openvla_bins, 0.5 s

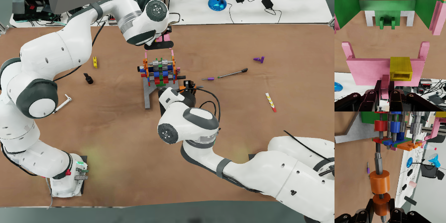R 110 -96 909, 30 -47 83, -14 -88 -45, 30. L -50 -374 1031, -5 -11 99, -99 11 -4, 13. Camera 1172, 0 -39 -92

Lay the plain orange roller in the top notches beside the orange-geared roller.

85 93 130 157 107 130 0 128 128 128 128 128 128 0
